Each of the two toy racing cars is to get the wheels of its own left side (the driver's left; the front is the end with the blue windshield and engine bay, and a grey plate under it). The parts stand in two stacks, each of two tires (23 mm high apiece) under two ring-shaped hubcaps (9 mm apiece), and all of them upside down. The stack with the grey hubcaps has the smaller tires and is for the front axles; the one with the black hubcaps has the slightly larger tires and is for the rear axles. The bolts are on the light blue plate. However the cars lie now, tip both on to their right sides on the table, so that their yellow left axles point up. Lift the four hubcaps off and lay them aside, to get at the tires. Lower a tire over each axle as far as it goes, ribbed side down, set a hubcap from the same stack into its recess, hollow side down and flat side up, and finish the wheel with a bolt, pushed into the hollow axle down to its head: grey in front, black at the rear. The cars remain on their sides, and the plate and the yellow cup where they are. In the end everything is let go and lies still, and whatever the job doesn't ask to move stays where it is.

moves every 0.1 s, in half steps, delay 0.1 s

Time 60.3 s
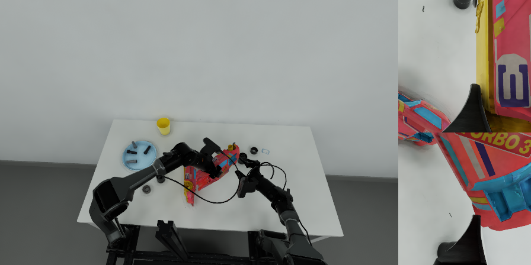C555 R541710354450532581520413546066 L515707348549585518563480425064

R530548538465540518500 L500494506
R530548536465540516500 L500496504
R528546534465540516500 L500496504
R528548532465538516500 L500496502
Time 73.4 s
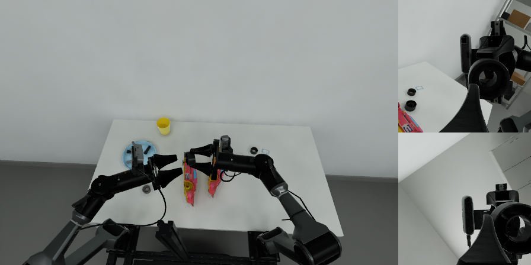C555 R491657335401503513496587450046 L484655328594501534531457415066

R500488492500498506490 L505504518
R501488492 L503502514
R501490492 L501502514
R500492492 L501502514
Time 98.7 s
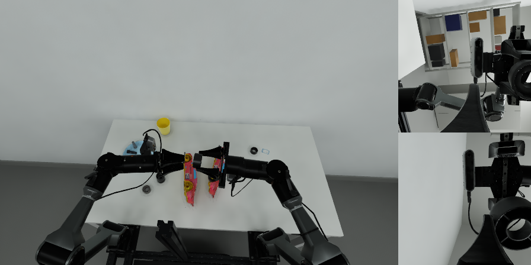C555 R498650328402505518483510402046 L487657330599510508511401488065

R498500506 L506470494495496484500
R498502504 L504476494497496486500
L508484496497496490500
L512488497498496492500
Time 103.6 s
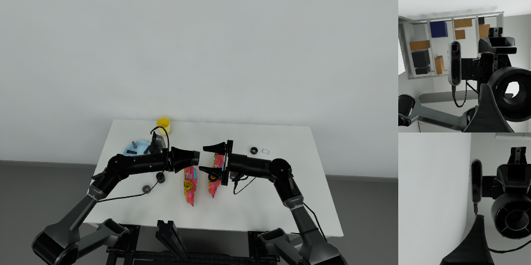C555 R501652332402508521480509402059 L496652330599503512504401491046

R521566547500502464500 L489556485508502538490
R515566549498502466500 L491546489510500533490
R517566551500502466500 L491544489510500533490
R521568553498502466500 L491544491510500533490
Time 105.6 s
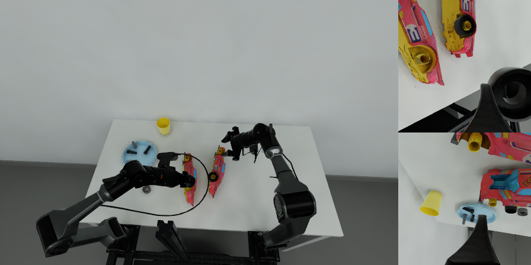C555 R526705371447583518494518402056 L489692328560577521580445474046

R566558538498496466500 L485552509510496535490
R568558538496496464500 L483552509510496535490
R568556536496494464500 L483552509512496533490
R570556536496494464500 L485550509512494533490
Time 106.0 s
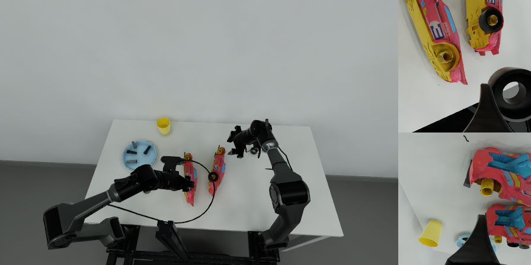C555 R535714378462591516500517401056 L488701328545586525588462472046

R572554534496494464500 L484552507512494535490
R572552534496494466500 L482554507512494535490
R574550533496494464500 L480554505512494535490
R578550533496492464500 L480556505514494535490
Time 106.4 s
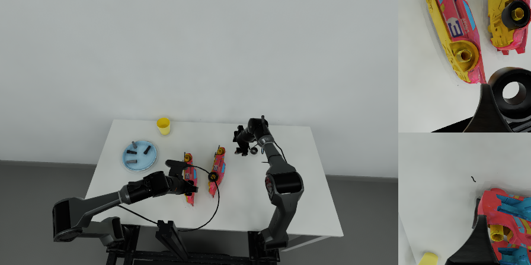C555 R545724384479597513506514401056 L487708328530590531593479471046

R576546531496492464500 L478554503512494535490
R578544533496492464500 L481550509512494531490
R580544533496492464500 L483546515512496527490
R576540531496492466500 L485540519509496523490
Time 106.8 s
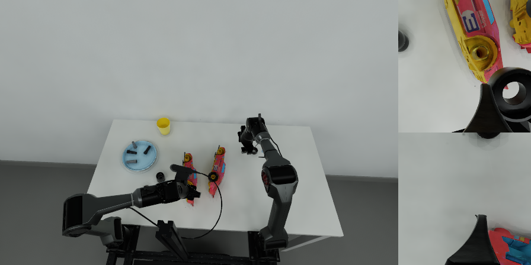C555 R555733390496599510512510401056 L486716328515592536596495472046

R572536528496492468500 L485528519507496516490
R566528524498492470500 L487518517505496512490
R557520520498494474500 L489512517504498508490
R551516517499494478500 L487510517504498506490
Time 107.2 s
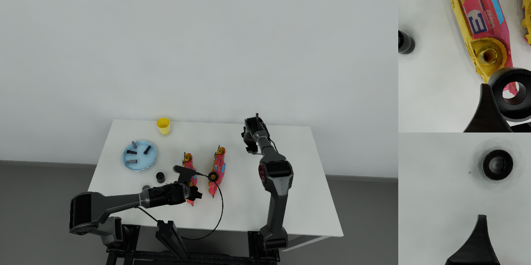C555 R564740394511599507518505402056 L486720329509592538596502472046

R543510515499496482500 L489506517504498504490
R535506512499498486500 L489506515504498504490
R531502510499498488500 L491504513504498504490
R529502508499498490500 L491504513
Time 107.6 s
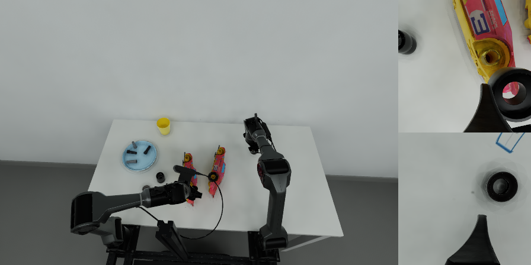C555 R569743396519598506520502402056 L485720330508592538596503473046

R528502506499498490500 L491504513
R528502506499498490500 L491504511
R531502508499498488500 L493504508
R526500506499498490500 L494504506
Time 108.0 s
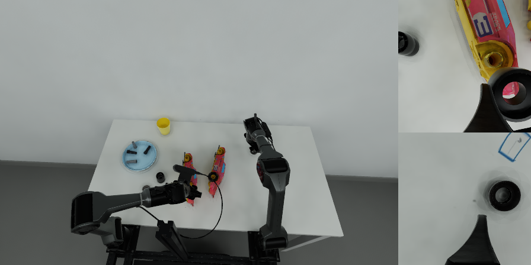C555 R571744397523597506521501402056 L485721331507592539596504473046

R522498503500498492500 L498502502
R518494501
R516494501
R514494501
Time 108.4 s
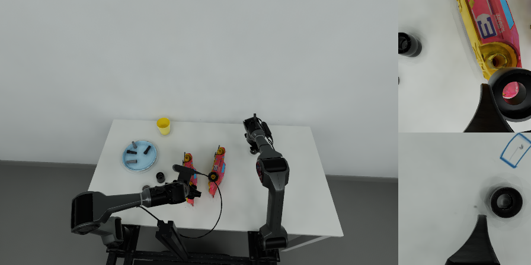C555 R572745398525597506522500402056 L484721331506592539596505473046

R514494501
R512494501
R508496500
R504496500
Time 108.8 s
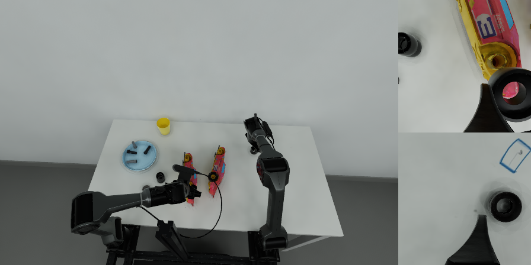C555 R573744398526596506522500403056 L484721331506592539596505474046

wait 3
R502510500 L500504506
R504522498 L503508512
R506540500 L505514524502502502490
R508554500 L506518528
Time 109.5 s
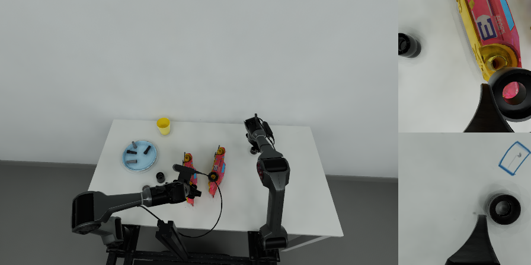C555 R574745398527596506523500403056 L484722332506592539596505474046

R506554500 L506516526
R506550500 L505516522502504502490
R504542500 L503516518
R502530500 L503512512
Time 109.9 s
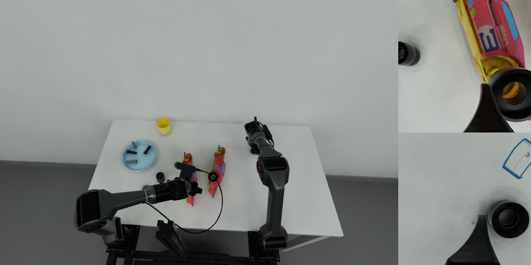C555 R576752398527596506523499403056 L485725336506591540596505474046

R500520498 L500510508
R500514498 L500510504
R500512498 L498512502
R500510496 L500512500
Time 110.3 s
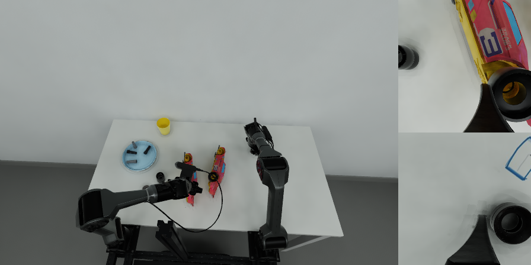C555 R576754398527596506523500403056 L485727337505591540596506473046

R500510496 L500510500
R500508498 L500506502
R500506498 L500504500
hold
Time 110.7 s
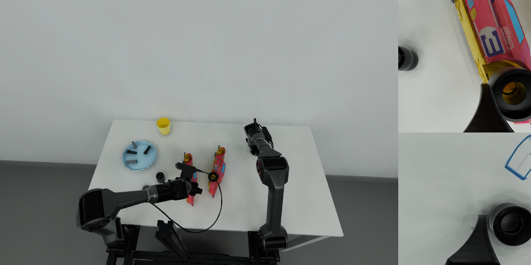C555 R576755397527596506523499403056 L485728337505591540596506472046

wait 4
L500500502
hold
L500502504
L500502504
L500504506
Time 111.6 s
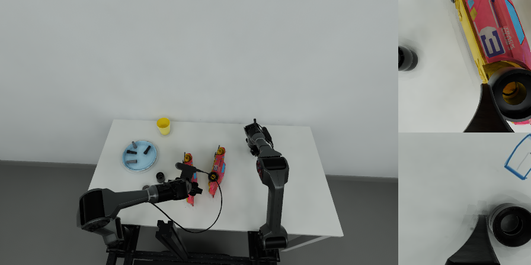C555 R576755397526596505523499403056 L485729337506591540596506473046

L502504506
L502506504
L500506502
L500504502
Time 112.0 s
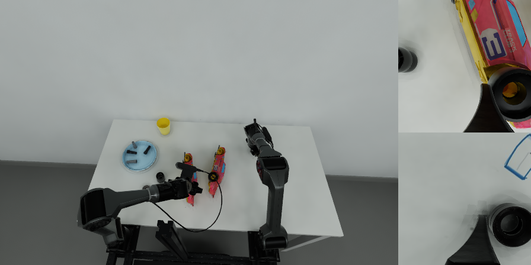C555 R576756397526596505523499403056 L485730338505591540596506473046

L500504502
hold
hold
hold
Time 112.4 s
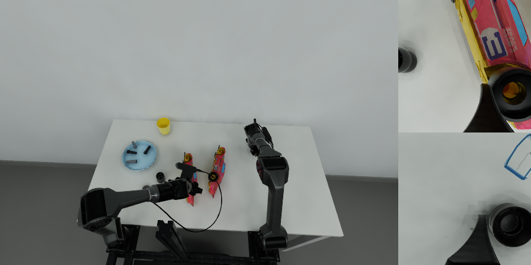C555 R576756397526596505523499403056 L485730338505591540596506473046

hold
R500500502500500502469 L500504502492498504490
R500500500500500502469 L500508502482498507490
R500500500500500500482 L500510502478498507490
R498500500500500500489 L500510498476498507490
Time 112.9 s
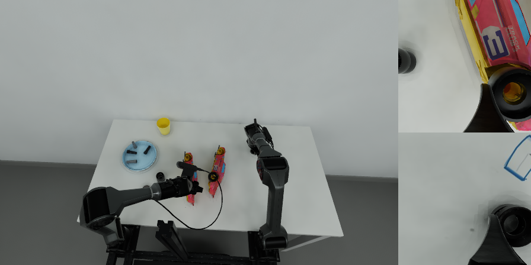C555 R576755397526596505522499403036 L486731339504593537596507473046

R498500500500500500489 L500506494484498505490
R498500500500500500489 L500504494490500505490
R496488500 L498504492494500504514
R496476500 L498504492494500502513
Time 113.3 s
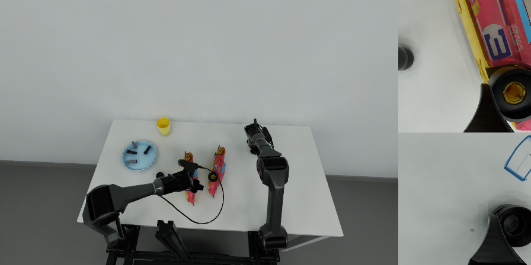C555 R576755397526596506522499403036 L486732340503595531596506473048

R479454491501500510490 L496504492494500502509
R461434480503500518490 L498504492
R463442480501500516490 L498504492
R452450471499500520490 L498494492
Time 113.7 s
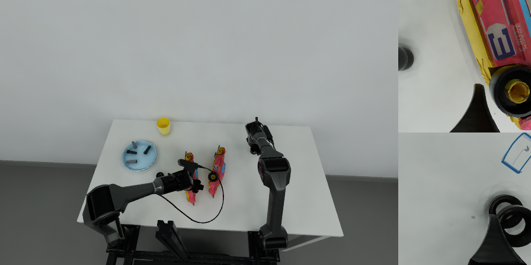C555 R574749397522597508522503402036 L486732340503595530596506473058

R442458462498500526490 L496484492
R429456454498500530490 L498478492
R410444445498500538490 L501452492501500492500
R398436438499498544490 L503428492501502484500
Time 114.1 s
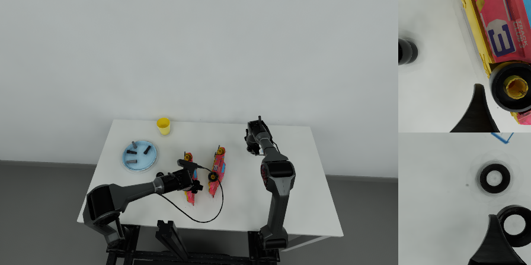C555 R566742392509599509520507402036 L485731338499596527596508473058

R390430433499498548490 L503414492502502468500
R387428431501496550490 L501408492501502456500
R387426429501496550490 L498412494501500450500
R389426427501496552490 L496418492501502448500
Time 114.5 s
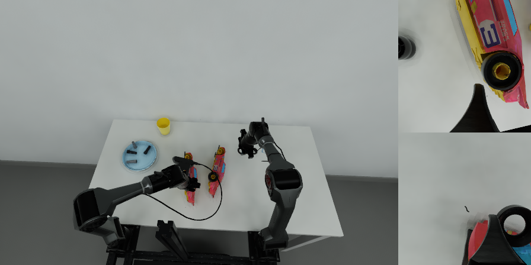C555 R552732384488599510517512402036 L484722337510596526596498473058

R391424427499496552490 L499420490501502448500
R393424426499496552490 L499418488503502446500
R397422426499496550490 L499416488505500446500
R399420426501496550490 L499416486505500446500
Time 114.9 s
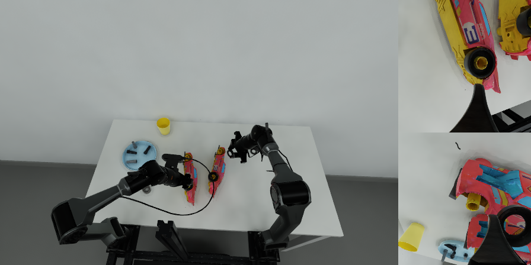C555 R536720374462591512513518403036 L483711335533591524593473474058

R401418426501494552490 L499416484507500445500
R405416426501494552490 L499416484507498447500
R416422431501494548490 L501424486507498451500
R426426436501494544490 L501430488507496455500
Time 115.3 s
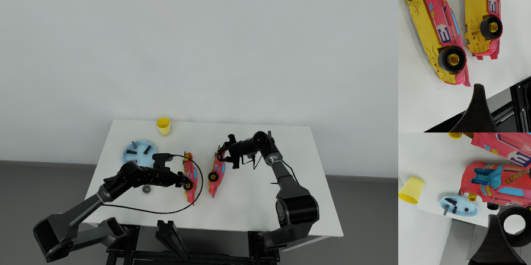C555 R520706362436576514507523403036 L482698331559578523581447474058

R437436446500494538490 L499438490508496461500
R441436446500494536490 L499438490508496461500
R443434445500496538490 L499438490510496461500
R447436447500496536490 L499442490510496463500
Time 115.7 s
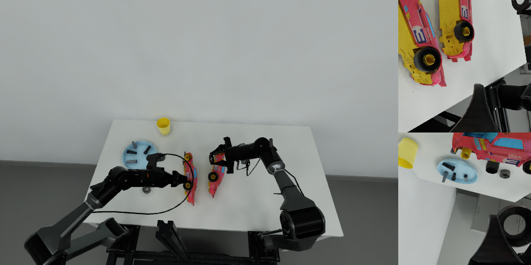C555 R511697354423562513503525403036 L482691329572565524569432475058

R449434449502496538490 L499440490510494461500
R451430447502496538490 L500438492508494461500
R455434451502496536490 L498442494508494463500
R455426447502496540490 L498436494507494459500
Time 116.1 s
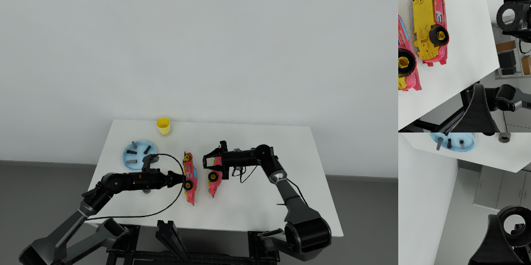C555 R503687345412546512500526403036 L483684326583550525555421475058

R454416439503496544490 L500430492509494455500
R456406433501496550490 L500422494509492451500
R460402430501496552490 L500420496509492449500
R470418444501496542490 L506426504507492453500
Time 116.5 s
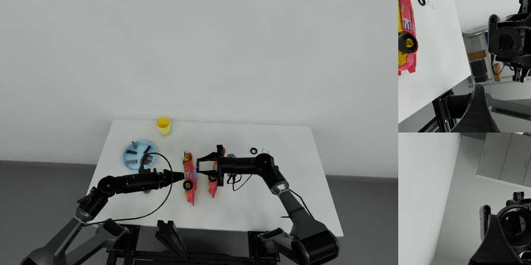C555 R497675335404525511496526404036 L484674325592530527536410475058

R479434457500498534490 L513436509507494459500
R489460477499498520490 L513456513506492474500
R493476488499500512490 L515474509505494486500
R496486494500500506490 L512490507502496494500
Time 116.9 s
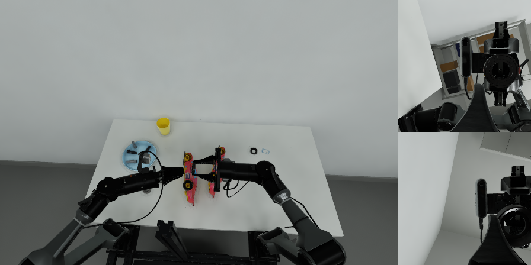C555 R493667330401510510492525404036 L486665325595510529518406472058

R498490494 L511498509
R498490496 L506498508
R498490494 L500496506
R498492496 L498494506
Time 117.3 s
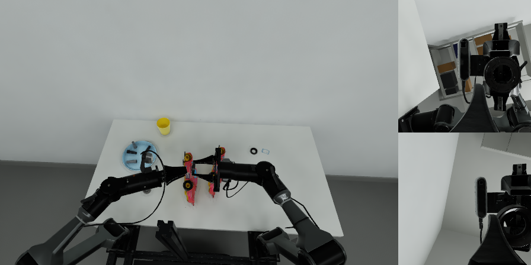C555 R493666329401509511492525404036 L488665325595509529517405473058

R498494498 L498494506
L498494506
L498494504
L498494502
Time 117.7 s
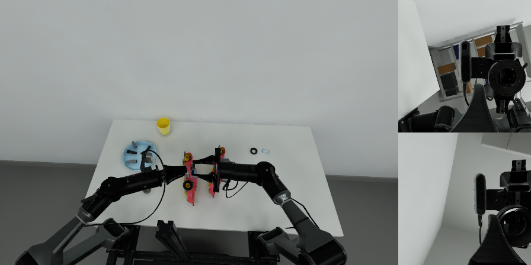C555 R493665329401508510492525404036 L488665326595509530517405473058

L498496500
L500496498
L500496498
L500496498
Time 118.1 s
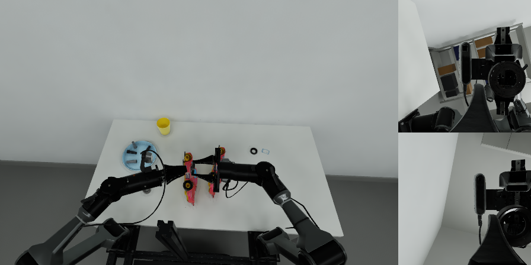C555 R493665329401508511492526404036 L488665326595508530517405473058

L498496500
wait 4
L510500503
L518502507
L525502508500500502500
L519504509
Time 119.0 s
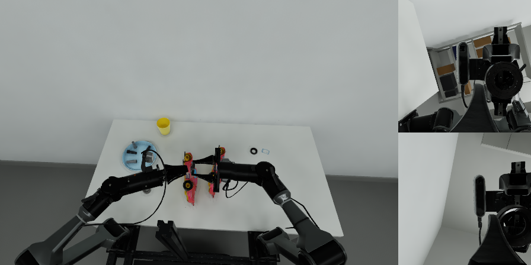C555 R493665329401508511492526404036 L489664326595508530517405472058

L516504507
L516504507
L518506507
L518506507
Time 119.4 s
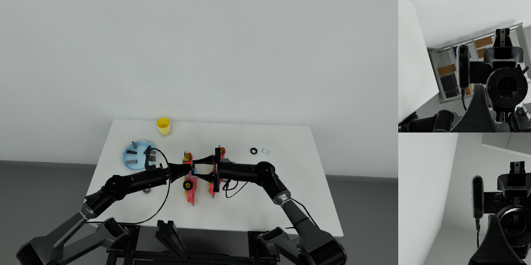C555 R493665329401508511492526404036 L492664327595508530517405472058

L518506507500500504500
L512504505
L508504503
L504506502
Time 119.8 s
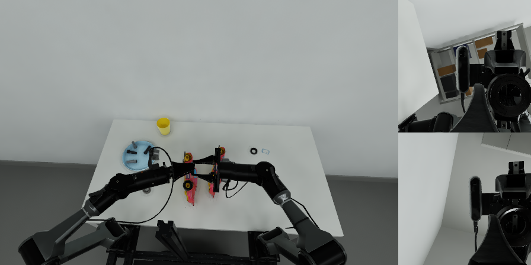C555 R493665329401508511492526404036 L494664328595509530517405472058

L504508502
L504506500
L504508500
L502506500500500502468
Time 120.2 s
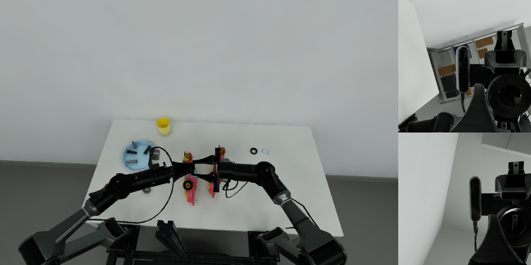C555 R493665329401508511492526404036 L494664328595509530518406472058

L500504502500500500468
L500504500500500500480
L500502500500500500490
L500502500500500500490
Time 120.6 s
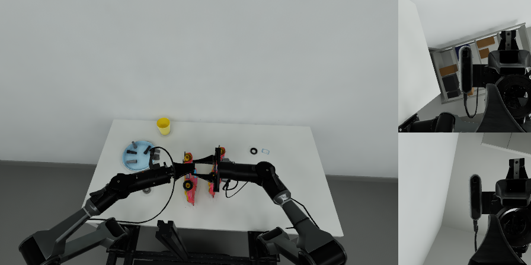C555 R493665329401508511492526404036 L494665329595510531519406472037

L500502500500500500490
hold
hold
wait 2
R500502498498498500518
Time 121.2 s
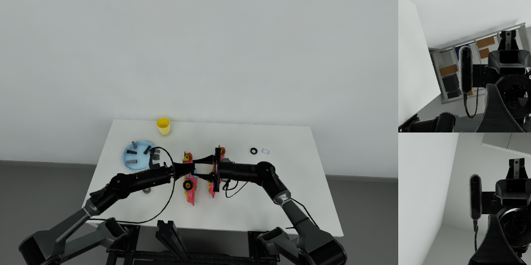C555 R493665329401508511492526404036 L494665329595510531519406472037

R500502498498498500518
R500502498498498500513
hold
hold
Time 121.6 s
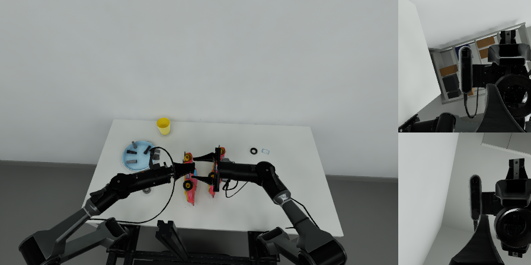C555 R493665329401508511492526404053 L494665329595510531519406472037

hold
hold
hold
hold
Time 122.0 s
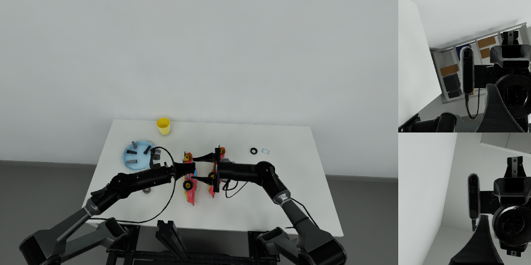C555 R493665329401508510493525404053 L495665329595510531519406472037

R514500501 L492502497500500502490
R526500502500502498500 L484502495500500504490
R537520516499502488500 L484518499505500516490
R540538526501500476500 L488530501510500527490
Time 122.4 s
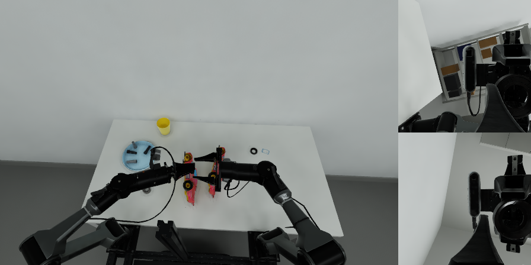C555 R495666329401508510493524403053 L494667329594512531521406474037

R532554538500500466500 L498536502514502535490
R523564549500500462500 L506534506516502537490
R515560547500500466500 L511528509514502531490
R517560549500500466500 L511528513514500529490
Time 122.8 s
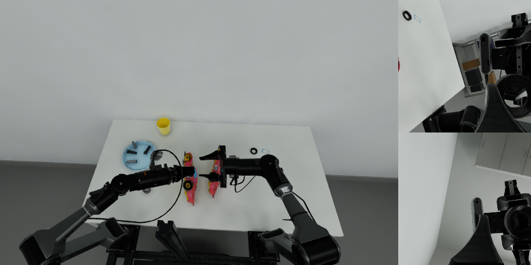C555 R499673334403523509497524403053 L493672329592525531535411470037

R523562553500500464500 L511530519514498529490
R525558551500502466500 L511528521514498527490
R529560552500502464500 L511524523516498527490
R533562554500502464500 L511526523516498527490
